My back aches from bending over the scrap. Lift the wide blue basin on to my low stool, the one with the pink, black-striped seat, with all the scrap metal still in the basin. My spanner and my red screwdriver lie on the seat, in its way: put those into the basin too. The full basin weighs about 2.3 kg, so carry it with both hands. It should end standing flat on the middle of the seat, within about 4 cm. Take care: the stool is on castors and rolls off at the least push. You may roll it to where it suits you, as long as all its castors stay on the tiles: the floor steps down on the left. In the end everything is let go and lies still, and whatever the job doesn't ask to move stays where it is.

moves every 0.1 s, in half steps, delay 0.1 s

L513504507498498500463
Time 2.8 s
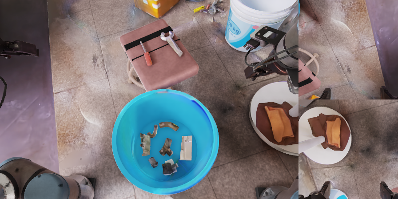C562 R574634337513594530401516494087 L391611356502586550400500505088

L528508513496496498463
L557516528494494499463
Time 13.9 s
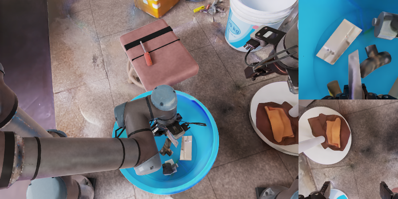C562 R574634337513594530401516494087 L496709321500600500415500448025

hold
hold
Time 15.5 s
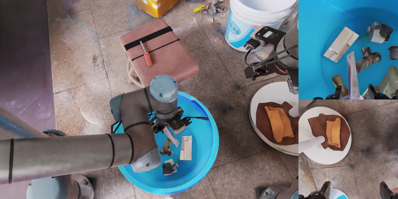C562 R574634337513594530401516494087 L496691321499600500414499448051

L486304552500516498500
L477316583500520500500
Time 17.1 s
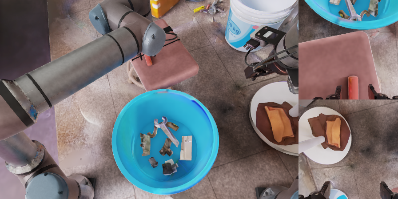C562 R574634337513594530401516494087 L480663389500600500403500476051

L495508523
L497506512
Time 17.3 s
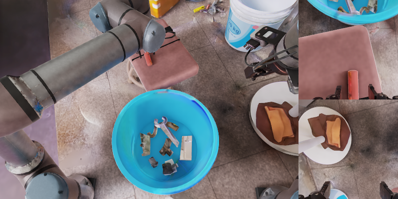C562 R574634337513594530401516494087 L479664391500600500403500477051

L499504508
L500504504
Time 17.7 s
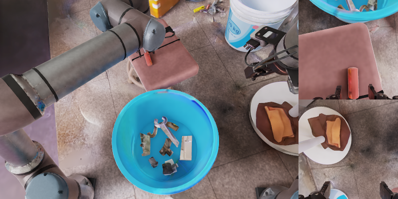C562 R574634337513594530401516494087 L479665392500600500403500477051

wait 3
L500512500
L500524504
L500534504
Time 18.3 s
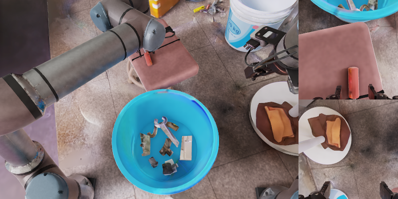C562 R574634337513594530401516494087 L479665392500600500403500477051

L500540504
L500538502
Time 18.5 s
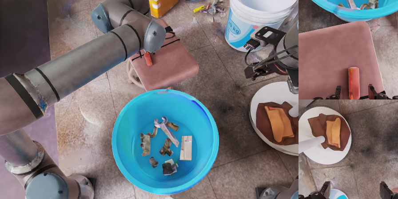C562 R574634337513594530401516494087 L479667393500600500403500477051

L500536502
L498528502
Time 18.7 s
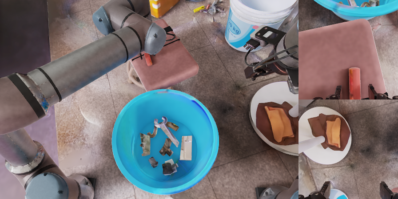C562 R574634337513594530401516494087 L479669393500600500403500477051

L498520500
L498512500
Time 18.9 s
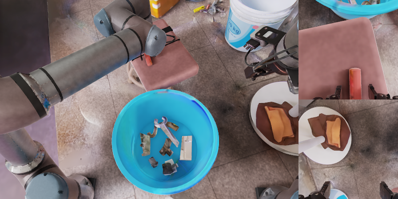C562 R574634337513594530401516494087 L479671393500600500403500477051

L498506500
L498504500
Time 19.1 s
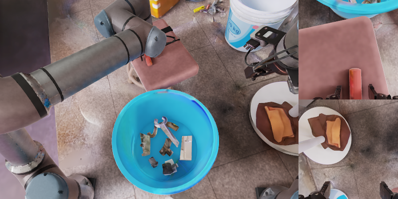C562 R574634337513594530401516494087 L479671393500600500403500477051

hold
hold
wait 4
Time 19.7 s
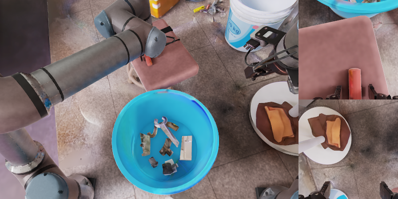C562 R574634337513594530401516494087 L479672393500600500403500477051

L500500500500500500460
L500500500500500500460
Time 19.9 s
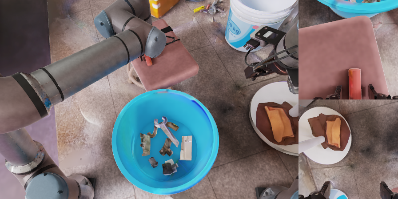C562 R574634337513594530401516494087 L479672393500600500403500477051

L500500500500500500460
hold
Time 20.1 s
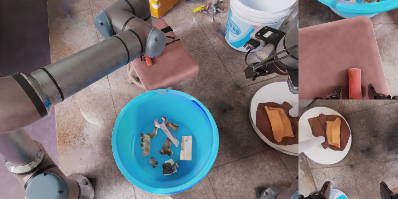C562 R574634337513594530401516494087 L479672393500600500403500477036

L500500500500500500464
L500500500500500500479
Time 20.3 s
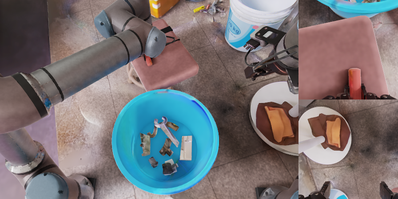C562 R574634337513594530401516494087 L479672393500600500403500477020

L500500500500500500481
L500500500500500500481
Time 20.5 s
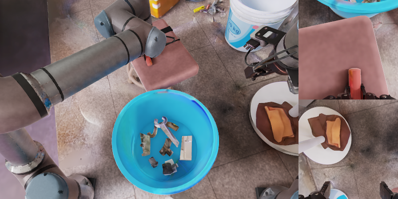C562 R574634337513594530401516494087 L479672393500600500403500477020

L500482498500500500481
L502466498
L502432480
L504400465
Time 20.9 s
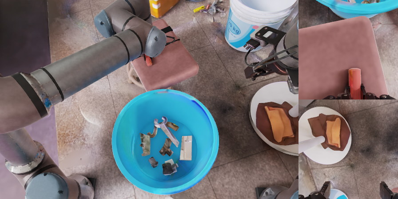C562 R574634337513594530401516494087 L479670393500600499403500477020

L507398415502504500490
L510404370502508500490
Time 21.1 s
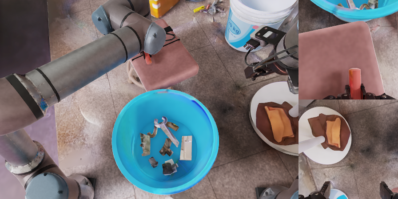C562 R574634337513594530401516494087 L479664390500600499403500477020

L511436330502512500490
L510468302500514500490
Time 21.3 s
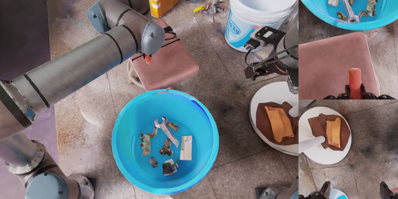C562 R574634337513594530401516494087 L480659382500600500402500479020

L510492286500514500490
L511508277500514500490
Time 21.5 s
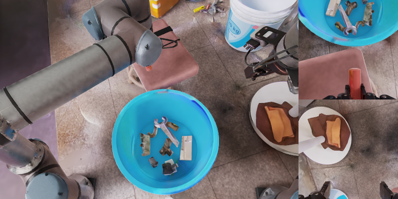C562 R574634337513594530401516494087 L481657366500600500402500482020

L513516273500514500490
L513520271500514500490
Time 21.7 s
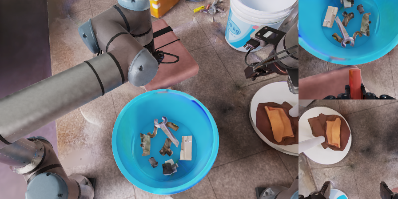C562 R574634337513594530401516494087 L481658356500600500401500485020

L511522271500514500490
L511522271500514500490
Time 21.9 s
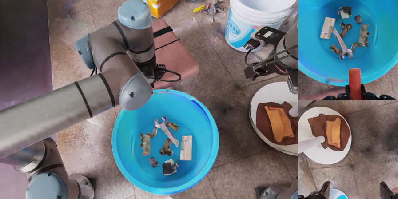C562 R574634337513594530401516494087 L483659339499600500401499488020

L509522276500514498490
L509522278500514498490
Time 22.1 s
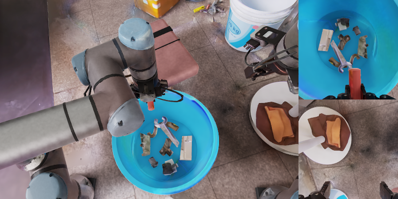C562 R574634337513594530401516494087 L483661325499600500400499491020

L510520298500514498490
L508518318500512500490
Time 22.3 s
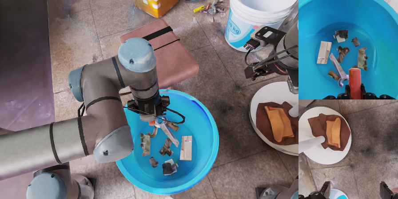C562 R574634337513594530401516494087 L484662315500600500400500493020

L506514356500510500490
L504512389500508500490
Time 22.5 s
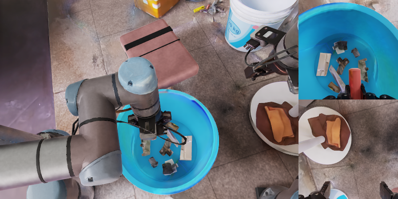C562 R574634337513594530401516494087 L485663305500600500400500496020

L500508428
L499504456
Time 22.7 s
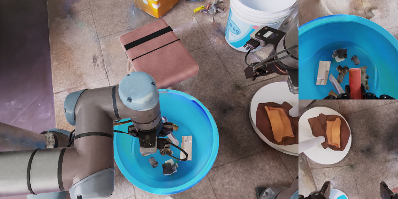C562 R574634337513594530401516494087 L485663298500600500400500497020

L499502476
L499500488
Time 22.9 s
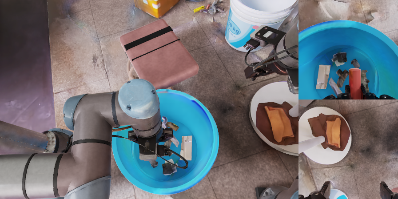C562 R574634337513594530401516494087 L485664296500600500400500498020

L499500494
hold
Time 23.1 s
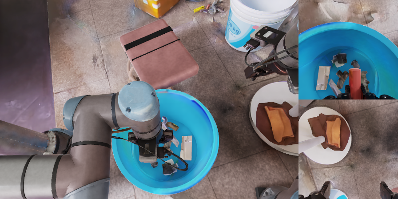C562 R574634337513594530401516494087 L485664296500600500400500498020

hold
hold
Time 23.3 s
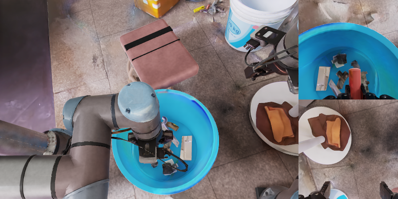C562 R574634337513594530401516494087 L485664295500600500400500498020

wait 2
L500514502
L500528502
L500558502
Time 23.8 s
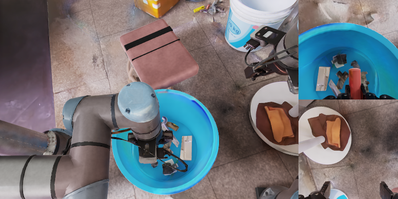C562 R574634337513594530401516494087 L484664295500600500400500498020

L500586502
L500622502
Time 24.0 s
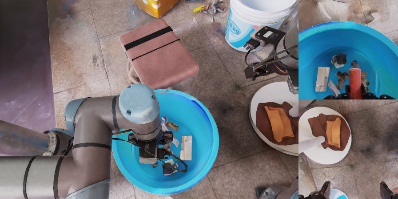C562 R574634337513594530401516494087 L485668295500600500400500498020

L500652500
L500670500
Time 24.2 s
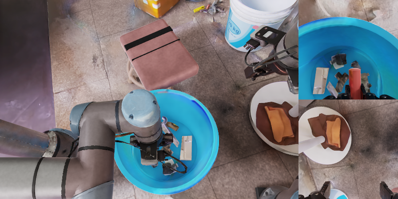C562 R574634337513594530401516494087 L485676295500600500400500498020

L498678500
L498664500
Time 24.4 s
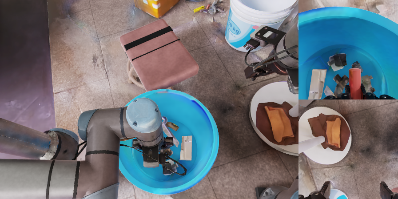C562 R574634337513594530401516494087 L485686295500600500400500498020

L498646500
L498614500
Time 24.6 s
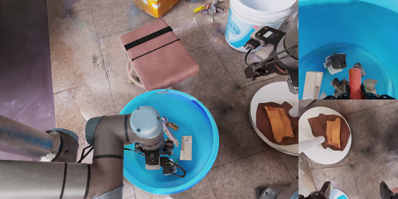C562 R574634337513594530401516494087 L485696295500600500400500498020

L498588500
L498566500
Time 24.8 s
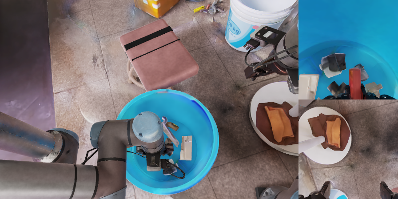C562 R574634337513594530401516494087 L485704295500600500400500498020

L498550500
L500534500
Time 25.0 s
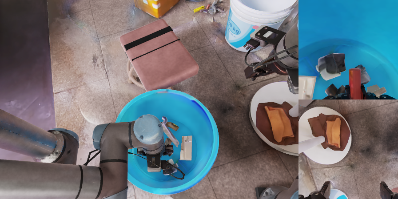C562 R574634337513594530401516494087 L485707295500600500400500498020

L500522500
L500512500
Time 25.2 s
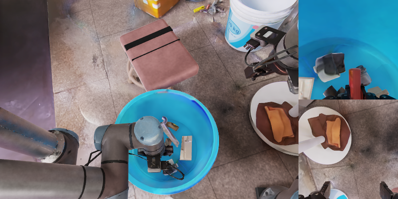C562 R574634337513594530401516494087 L485709295500600500400500498020

L500506500
hold
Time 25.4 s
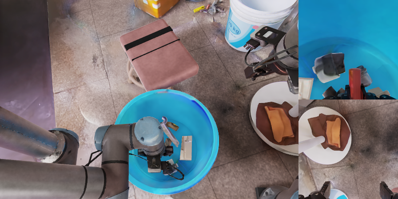C562 R574634337513594530401516494087 L484709295500600500400500498020

hold
hold
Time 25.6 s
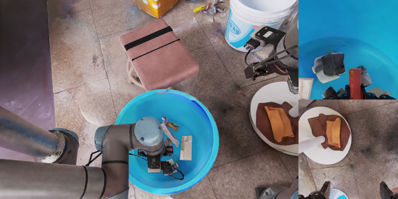C562 R574634337513594530401516494087 L484709295500600500400500498020

hold
R500500500500500500480 L500500500500500500531
R500500500500500500480 L500498500500500500531
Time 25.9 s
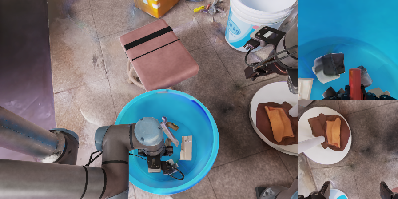C562 R574634337513594530401516494087 L485709295500600500400500498020

R491510489500500500480 L500498500500500500531
R481518478 L500496500500500500531
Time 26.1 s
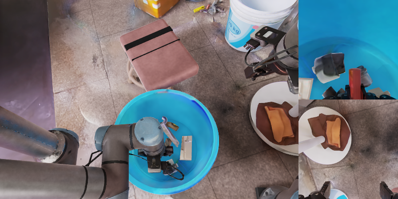C562 R574634337513594530401516494076 L485709295500600500400500498028

R458538452500500500492 L500482500500500500522
R442556432 L500466500500500500508
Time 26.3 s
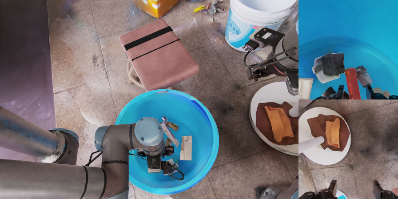C562 R573635336513594530401516494067 L484709295500600500400500498051

R417578405498502502500 L502428500
R399596385497506506500 L502394500
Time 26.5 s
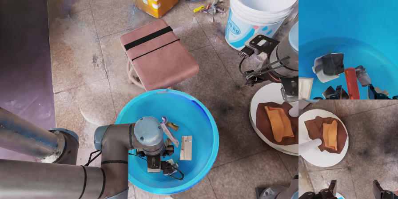C562 R569639331513594530401516494067 L484707295500600500400500498051

R385608368490518521500 L502350502500502498500
R378618359484528534500 L500316502
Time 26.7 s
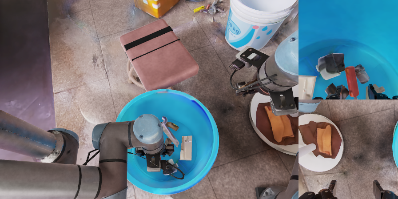C562 R562645324512595529401514495068 L484700296500600500400500498051

R375620353479538545500 L485296512499512490500
R373620353476544551500 L470284519498518486500
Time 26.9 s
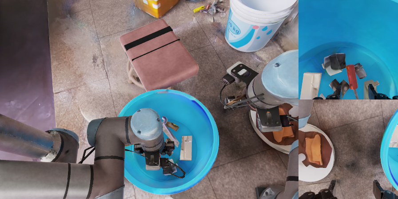C562 R555652316506596526400506501068 L485689296500600500400500499051

R382610364476542551500 L427312546498526480500
R394598377475538547500 L391346569498530478500
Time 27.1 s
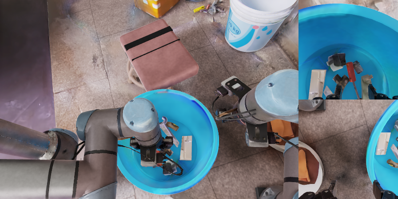C562 R547659307497598521401495511068 L483676297504600499400504503051

R417576403480530538500 L357404590497532476500
R435558425485524530500 L336452603497532476500
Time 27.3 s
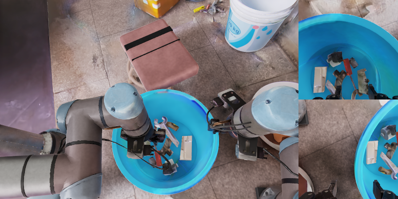C562 R540666299488598516403485520068 L473666304510600498401510512051

R458538450490516519500 L342494600498530478500
R477524470493510511500 L351522591498528480500
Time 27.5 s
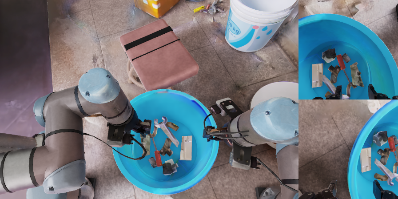C562 R537668296484598514405481524068 L466665309513599497402513516051

R488512483497504506500 L383530571498522484500
R495506491 L411532554501516488500
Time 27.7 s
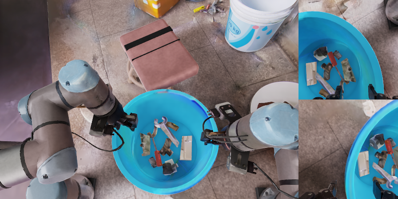C562 R536669294483598513406480526068 L457667314517599495404517522051

R498502496 L443524535501510492500
L466516520501506494500
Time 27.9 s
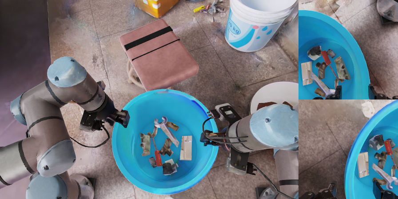C562 R536670294482598513406479526068 L452669317519598495405519525051

L481508510
L491504505
